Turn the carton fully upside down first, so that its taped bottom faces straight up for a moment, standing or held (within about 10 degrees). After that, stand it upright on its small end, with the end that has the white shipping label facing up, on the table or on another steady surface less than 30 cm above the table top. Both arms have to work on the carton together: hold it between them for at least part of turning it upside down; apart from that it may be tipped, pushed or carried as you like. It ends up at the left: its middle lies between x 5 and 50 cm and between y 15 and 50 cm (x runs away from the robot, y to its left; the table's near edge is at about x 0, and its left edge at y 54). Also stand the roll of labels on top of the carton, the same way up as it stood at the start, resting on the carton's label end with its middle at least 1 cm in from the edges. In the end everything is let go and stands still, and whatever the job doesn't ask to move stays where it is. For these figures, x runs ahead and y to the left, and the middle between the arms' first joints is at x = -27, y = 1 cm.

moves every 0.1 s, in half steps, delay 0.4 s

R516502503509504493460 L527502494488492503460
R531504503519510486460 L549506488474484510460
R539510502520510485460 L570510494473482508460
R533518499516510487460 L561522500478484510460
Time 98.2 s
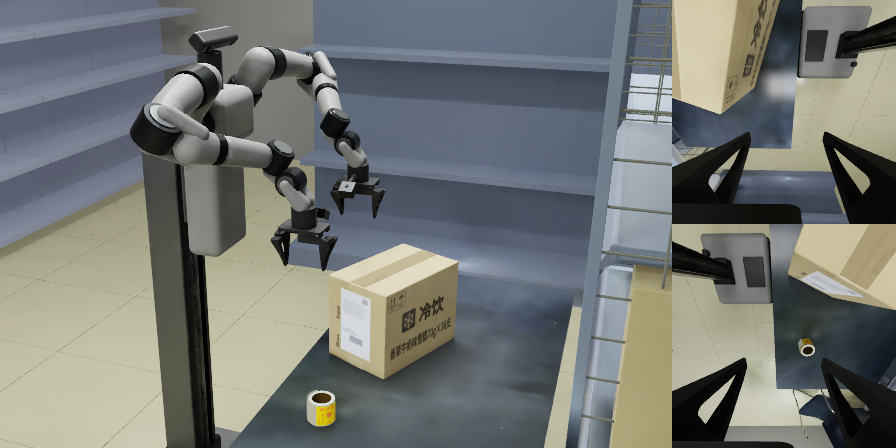C520 R481670648501600499594499465089e411583615 L513670735502600500406501533089e480583804

R536518503516510489461e513504501 L558522488478488510460
R540518504516508489477e516504503 L566520483477488507475e521524487
R544516504515508487500 L562524477476488509500e522530484
R546514509515506485500 L563522475477488507500
R538522508515508487500 L564520473477488507500
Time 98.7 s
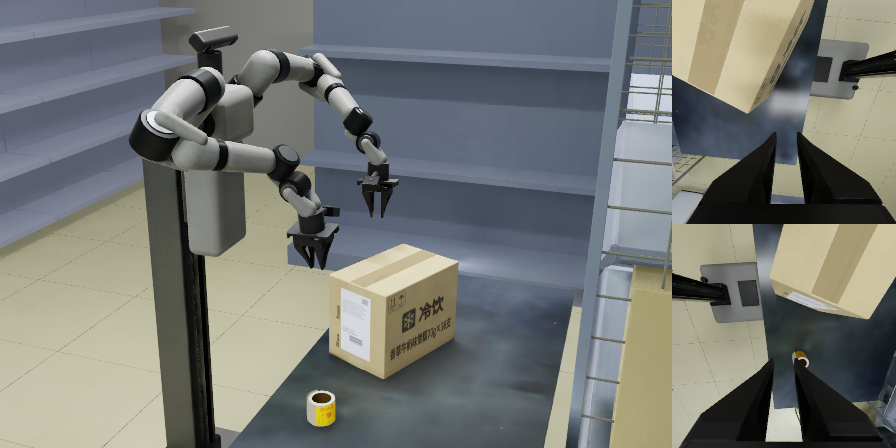C520 R489671650512598513591495459014e411586614 L527670732498598481403503524014e481585805

R530524506513508490500 L550528476479490508500
R528520506512506492500 L537530481483492510500
R524516504510504491500 L525524483485494509500
R516510503507504494500 L517516486491496507500
R512508503507504494500 L512514488489496506500
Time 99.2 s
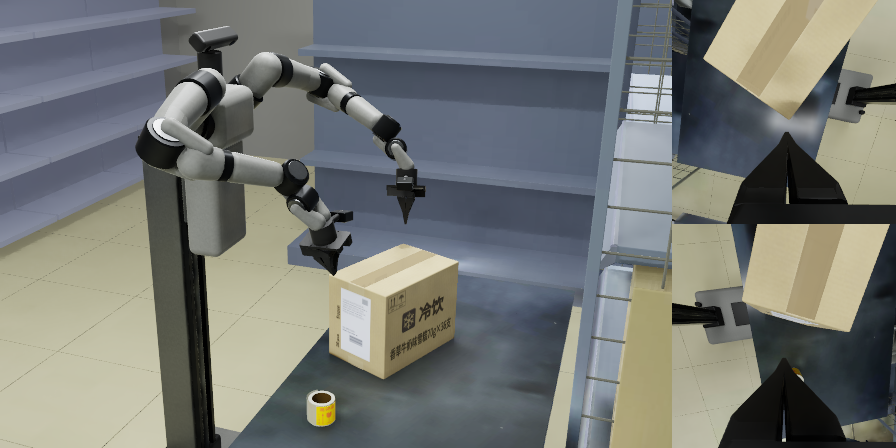C520 R498675651523594523587491452000e414590614 L546673728498593463401503513000e486592801

R515506500508504492500 L510512487486494507500
R512508497508506492500 L510514491488494508500
R508508497506506496500 L508516492491496505500
R507506499506504496500 L504512491491496505500
R509504495504502495500 L504508491491496505500
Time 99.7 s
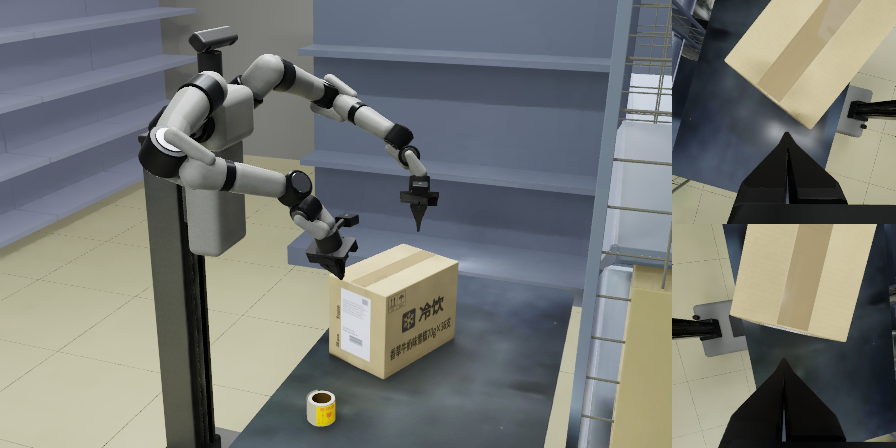C520 R503678653529591530585489449000e415594614 L553677725497588453400500508000e488599799

R508504497503502497500 L505508493493496506500
R509504495503504497500 L505508493494498504500
R509504495504504495500 L503510493492498503500
R505504498 L499510493494498504500
R502502496 L497508497
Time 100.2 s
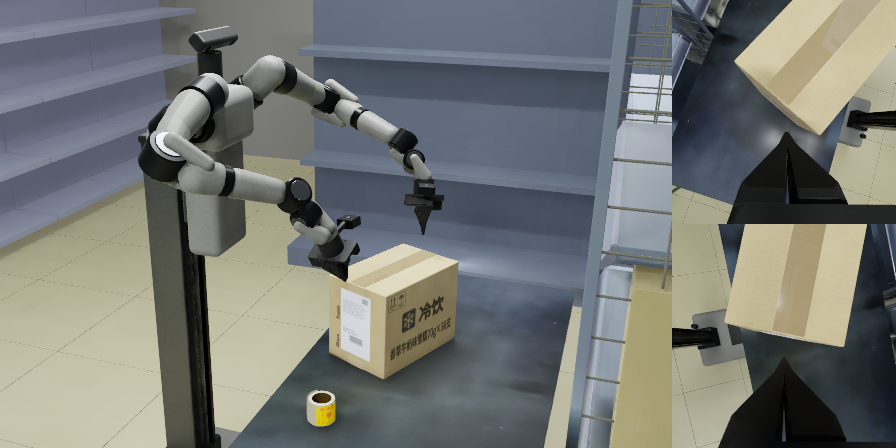C520 R504680654532588533584489447000e415596613 L556678724497585447400499504000e489602798

R502500494 L495504496
R504500495 L497504497
R504500495 L496504498
R502498496 L496504498
L496504498
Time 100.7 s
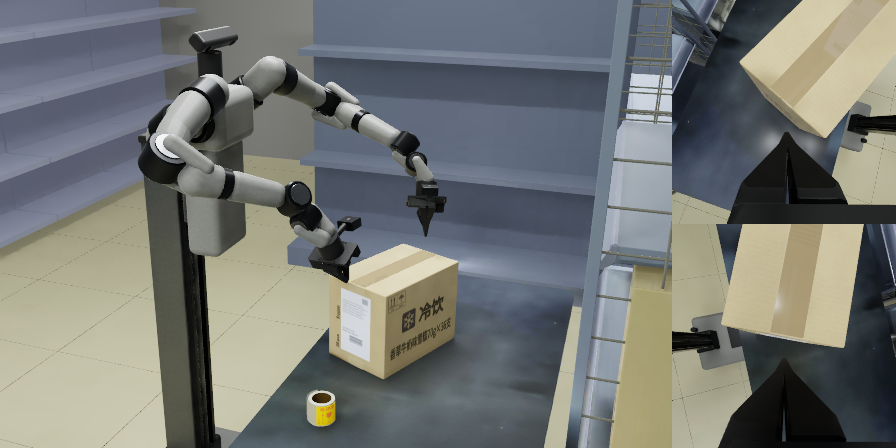C520 R505680654534587535583489446000e414597613 L557679723497583445400498503000e489604797

hold
hold
hold
hold
R503530503509504493500 L497528497489494504500
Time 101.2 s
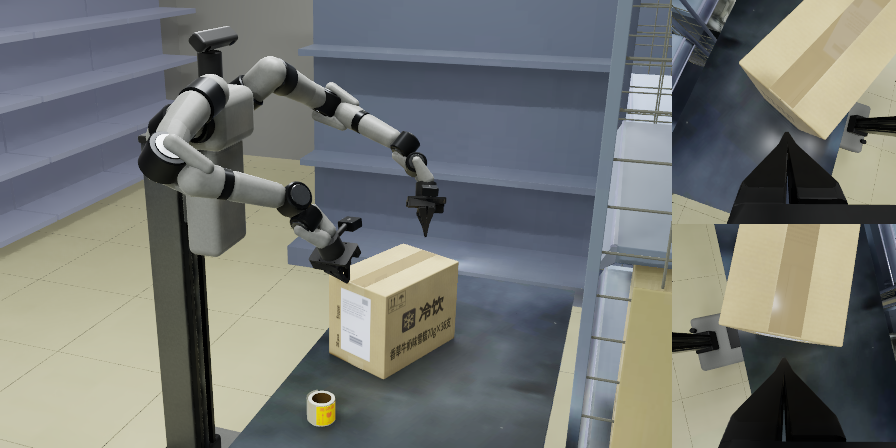C520 R506680653535587535583489445000e414597613 L557680723496583444400497503000e489605797

R507558505517510486500 L494558493477488507500
R494566499514510493500 L488564497482488507500
R498564514516508494500 L481566489481488509500
R515560526521508487500 L481560474473486506500
R516548522516506487500 L489542476477488503500
R506540522507504499500 L477536483492496503500
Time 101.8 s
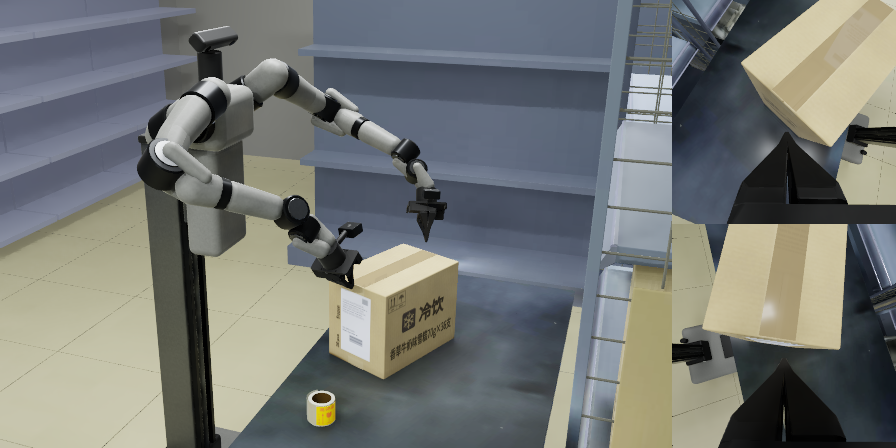C520 R507686652542582538580487441000e414601614 L557685723496577437400494499000e489609797

R521520527 L479518478
R528504525 L485504474
R518502519 L483500475
R493498525504504500500 L480496476494498508500
R474494535508508501500 L482494477491494516500
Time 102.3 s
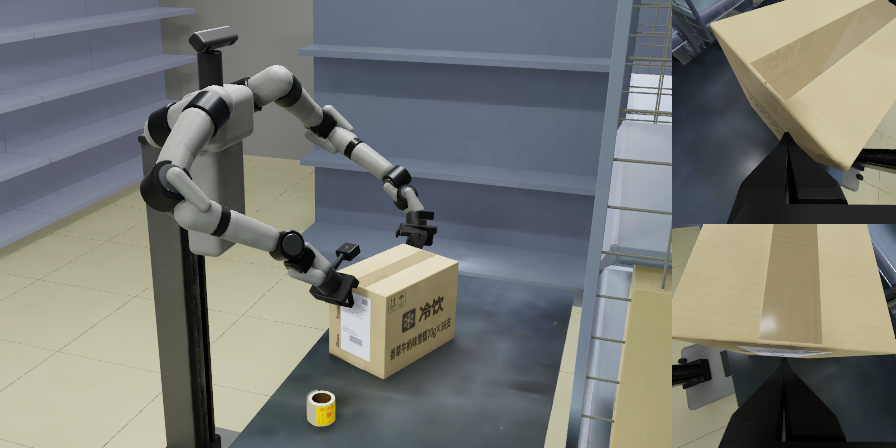C520 R509697658549574545576489436000e414612615 L552698719497567426401487492000e486619796

R451494546513514501500 L485494474490498524500
R438496562516516503500 L488496473492504529500
R450496555514512502500 L489494471491506525500
R454492554515512500500 L488492468496508524500
R448494558517516496500 L485490465498510530500
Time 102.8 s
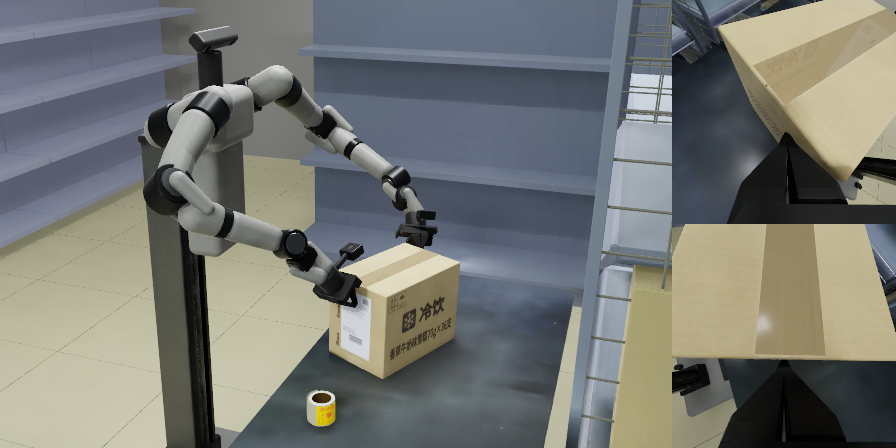C520 R509698659552575541571489430000e414614616 L552697717499566425402483486000e486620795

R458492556515512496500 L487490466499510523500
R457492558517514496500 L486490463501512522500
R456490561518520495500 L482490462502514529500
R464490558515514496500 L484490462501512522500
R471492551512510497500 L484490461501510518500
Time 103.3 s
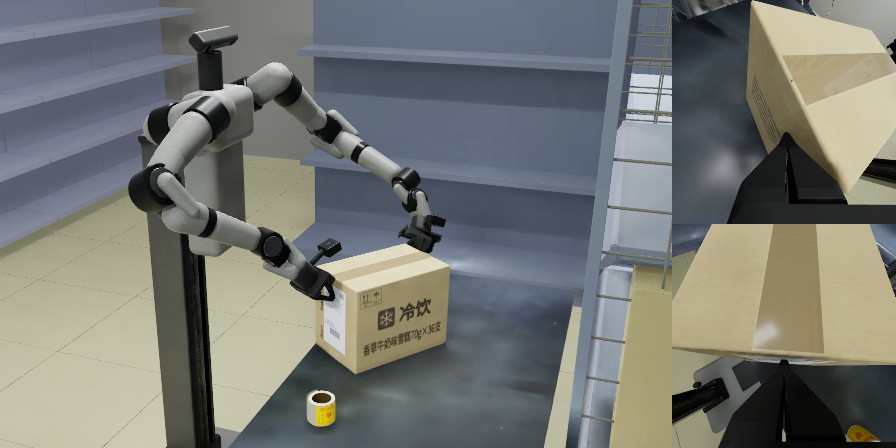C520 R496699669558571540560497420000e408613615 L551698715482563424409460489000e490622789

R481486540512512492500 L482492466503510519500
R469486530509508493500 L503496477501508513500
R459492515506500496500 L526496485498508506500
R467494481507494499500 L536498513495492496500
R471502457508490501500 L535498546494476489500
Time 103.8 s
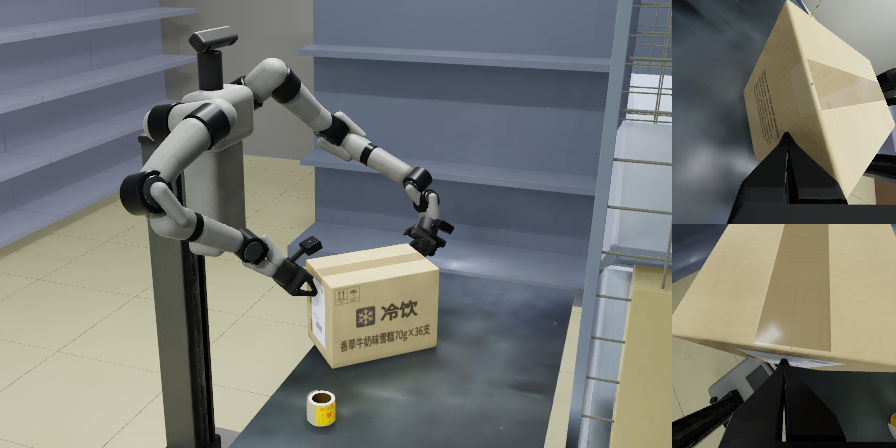C520 R486700678565567537548503412000e403615617 L550698711467561428417445491000e495621779

R477506462507490503500 L530500557496476489500
R488512451505492504500 L500528574501476494500
R493514451509490504500 L477538568499474493500
R497514442507490503500 L470536568499474493500
R501522444505490504500 L456544561501474494500
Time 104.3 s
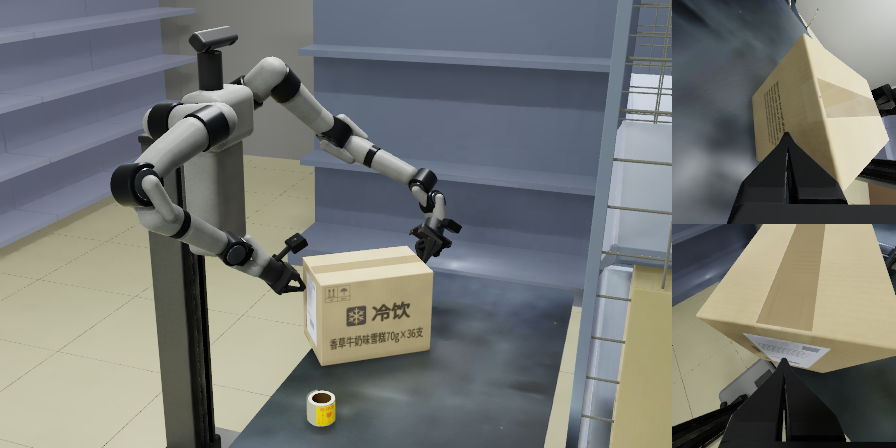C520 R479698677566561544549509413000e399611616 L554696712470556423419442490000e496622777

R510522452507490503500 L441542540499474493500
R516522453510490502500 L427544527498476495500
R524524465510490502500 L423548521500476496500
R530528472510490502500 L424542515500476496500
R534528478512490503500 L423536506498476495500
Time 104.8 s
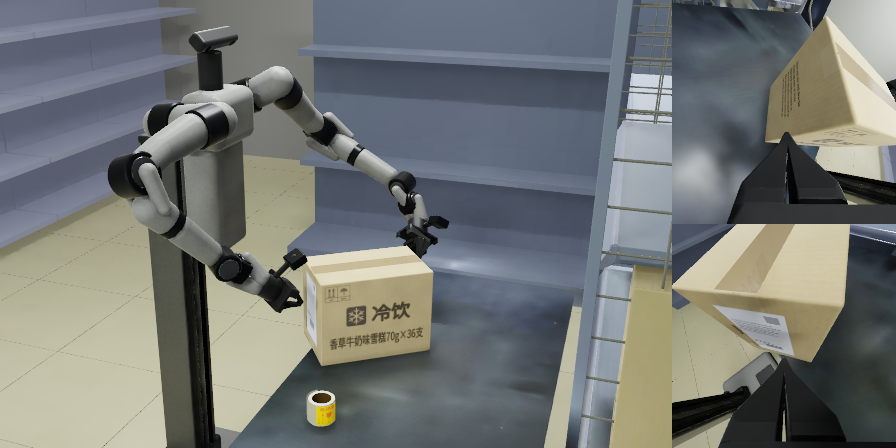C520 R478702664561560552555516418000e399606615 L551702725493554416419447473000e485624794

R538530484512490503500 L424534500498474495500
R541532492510490502500 L425534498498474495500
R543532497512490503500 L423532492497476497500
R543532506512490503500 L423530491498474495500
R545534511509490504500 L425528487496474494500
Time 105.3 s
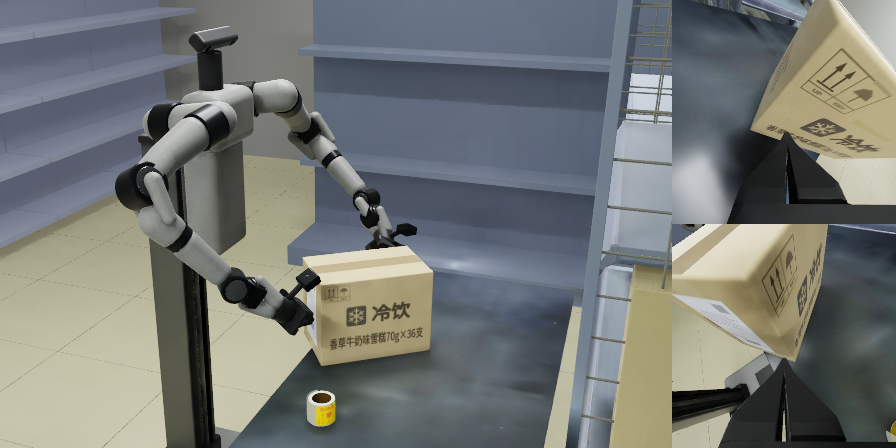C520 R486708654556557561560523423000e403613615 L534710726515550415424451458000e474625805

R544532519509490504500 L422528484495476496500
R545528522510490502500 L426528481495476496500
R541524520510490502500 L431518472493478495500
R533522523510490502500 L441514474495482496500
R528518521508492501500 L454510480497484497500
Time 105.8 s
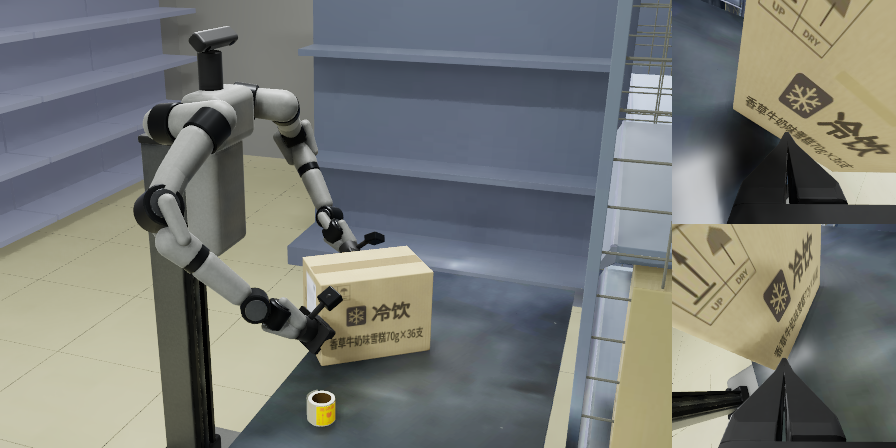C520 R497716652550553568564530430000e409626619 L518717724537545419433453443000e464630808

R517510516504494502500 L471504485497490497500
R513508515504494502500 L473504486497490497500
R510508511504492502500 L478504490497488497500
R510510511506494502500 L474506489496488498500
R508506512504494502500 L476508494498490499500
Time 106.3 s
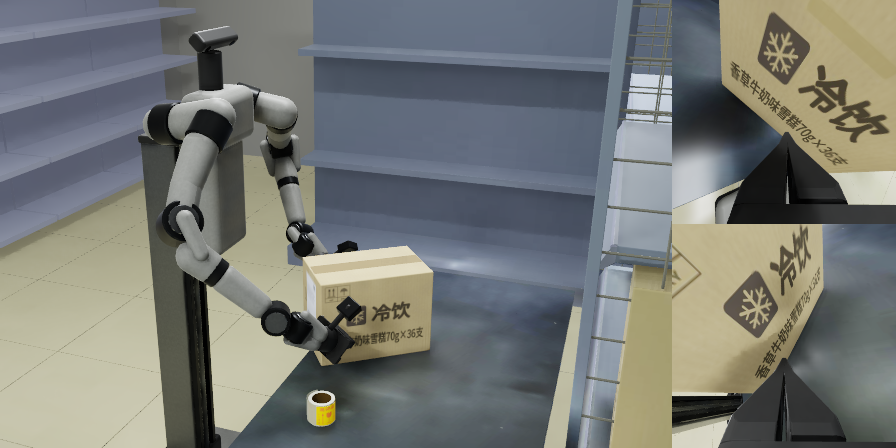C520 R506721656546548574568535435000e418635625 L505721720552541425441453434000e455638807

R506504511504494502500 L481506494499492497500
R505504509 L483502495499494497500
R506504507 L485502495498494499500
R503504508504496502500 L485504495500492500500
R503504508504494502500 L485504494501492498500e472516494
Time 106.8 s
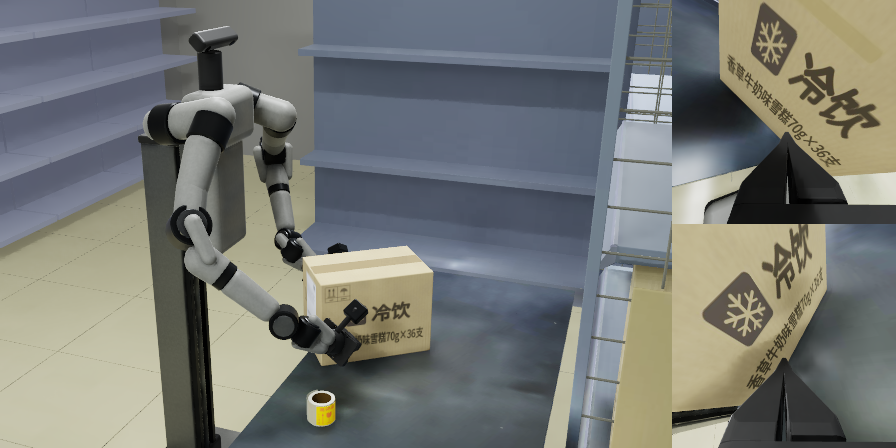C520 R509723658543546577570537439000e421638628 L501722718559537428445453431000e450643805

R502504505 L487502494e475512498
R500502504 L492502499
L497498497
R497502503 L503494497
R497502503 L505494498
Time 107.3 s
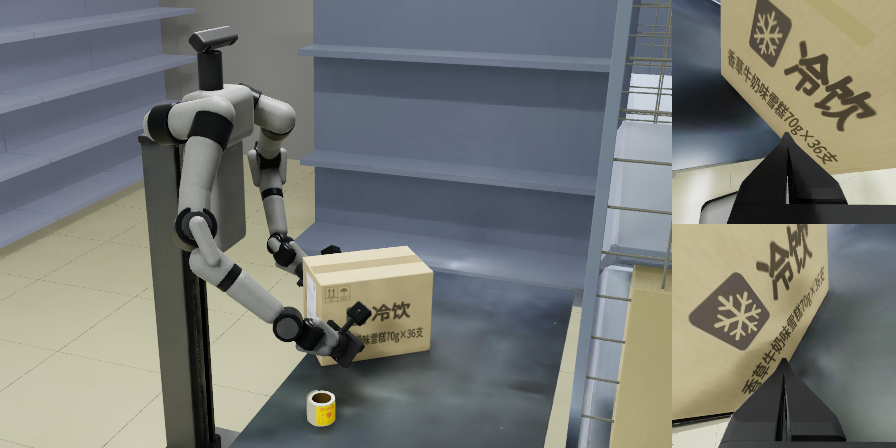C520 R510724658542545579570539440000e424640630 L498723717564536432449453428000e447645803

R497500503 L505496498
hold
hold
hold
hold
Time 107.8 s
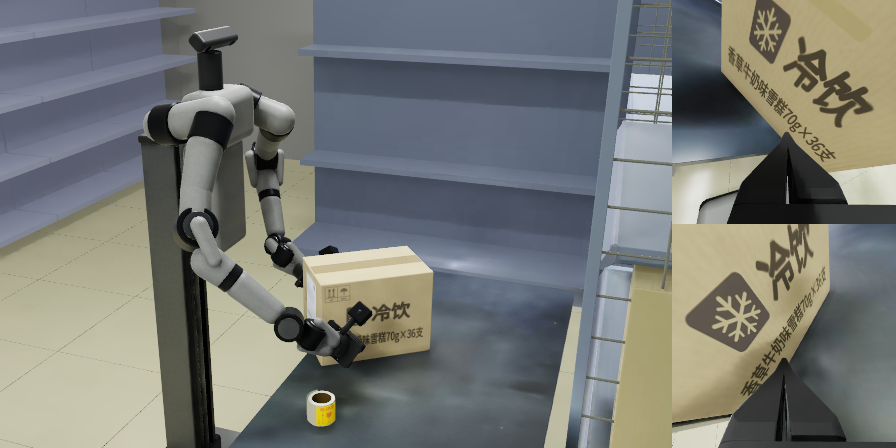C520 R510724659541545579571539441000e424640630 L497723717564536432449453428000e445646803

R501500518500494500500 L500498470500494500500
R503498534500488500500 L501498442500488500500
R501496544500490500500 L505496434496490500500
R493500545 L505498448
R489502535 L503506469e480520480
R486504531 L502502470e476518481
R482490531504504500500 L503484477500506500500
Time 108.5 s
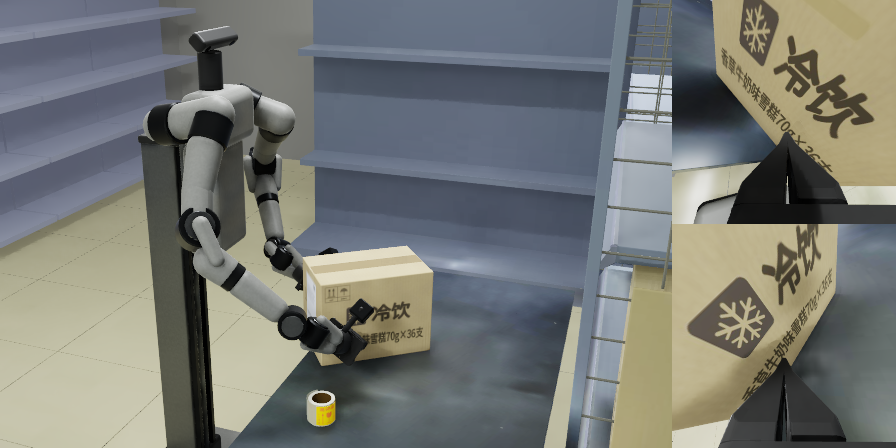C520 R511723662538545581574538444000e425640630 L498723710568535435453454425000e443650800

R480476531507508499500 L501464483498512499500
R474440530508514497500 L507426490500522496500
R472412529508522497500 L517394492498526495500e542442558
R468394528508522497500 L527376494499528493500e550430561
R464398532507522499500 L522376494499528493500
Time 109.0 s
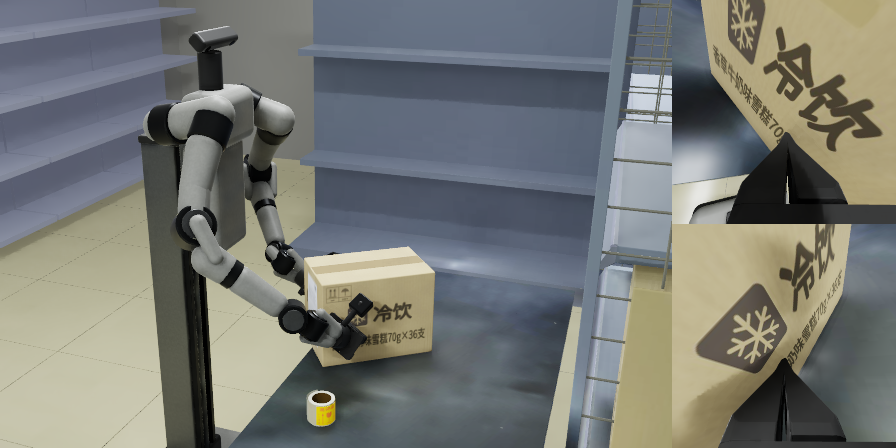C520 R510722663541547578572536441000e422637628 L500723706568538437454456423000e441652797

R462412536507522499500 L516394494499528493500
R468420538508522497500 L518404493499528493500
R470440539508522497500 L517424490498530495500
R471454542509522500500 L517436490497530497500
R470468544511522505500 L520448489497528501500
